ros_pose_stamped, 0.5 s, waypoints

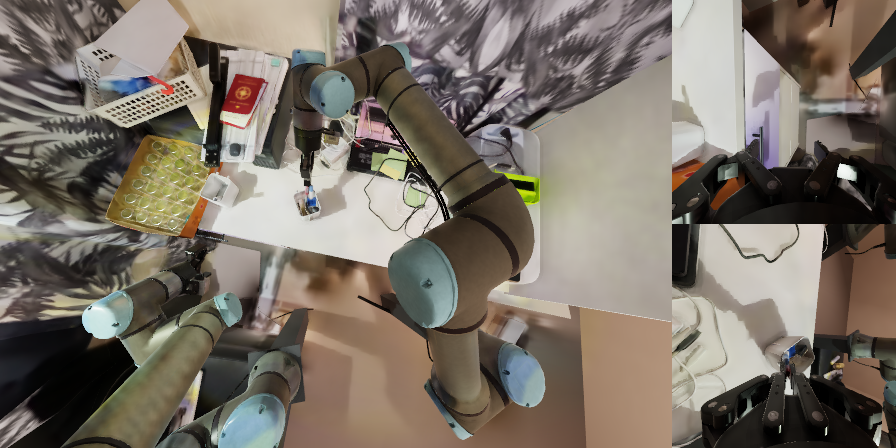R 586 131 112, -57 14 -81, -79 19 58, 9. L 387 498 -3, 35 -13 -93, -87 32 -37, 87. Camera 320 119 720, 18 -10 -98, -15 -99 7
right_pose: {position: {x: 0.5859, y: 0.1315, z: 0.1119}, orientation: {x: 0.588, y: -0.749, z: -0.240, w: 0.189}}
right_gripper: {position: 0.0088}
left_pose: {position: {x: 0.3866, y: 0.4984, z: -0.0032}, orientation: {x: -0.561, y: 0.806, z: -0.156, w: 0.108}}
left_gripper: {position: 0.0875}

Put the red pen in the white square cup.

right_pose: {position: {x: 0.6032, y: 0.1279, z: 0.2197}, orientation: {x: 0.606, y: -0.773, z: -0.147, w: 0.118}}
right_gripper: {position: 0.0002}
left_pose: {position: {x: 0.3867, y: 0.4983, z: -0.0035}, orientation: {x: -0.561, y: 0.806, z: -0.156, w: 0.107}}
left_gripper: {position: 0.0874}
